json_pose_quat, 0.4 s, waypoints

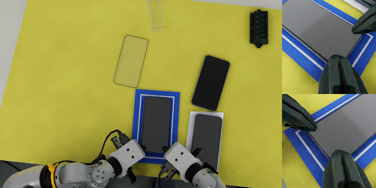R 190 -87 26, 50 61 -61, 78 -62 2, 0. L 188 -26 26, 47 -63 -62, -79 -61 1, 0. Camera 144 -25 976, 20 1 -98, 7 -100 0
{"right": {"position": [0.190, -0.087, 0.026], "rotation": [0.185, -0.807, -0.394, -0.398], "gripper": 0.000}, "left": {"position": [0.188, -0.026, 0.026], "rotation": [0.197, 0.809, -0.395, 0.388], "gripper": 0.000}}

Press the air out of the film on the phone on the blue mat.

{"right": {"position": [0.201, -0.089, 0.036], "rotation": [0.182, -0.819, -0.392, -0.377]}, "left": {"position": [0.201, -0.027, 0.036], "rotation": [0.190, 0.814, -0.404, 0.373], "gripper": 0.001}}
